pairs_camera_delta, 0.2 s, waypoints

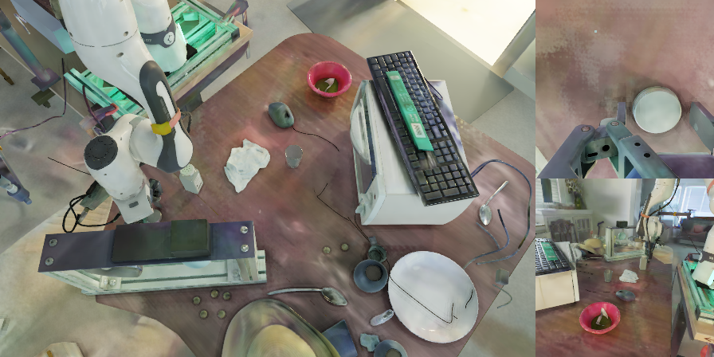R -322 103 1018, 1 45 89, 35 -84 42, 61. Camera 965, -1 -45 -89

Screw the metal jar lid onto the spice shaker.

position x=+0 y=+0 z=+0 rotation rx=+0.0 ry=+0.0 rz=-0.1 grip=-3
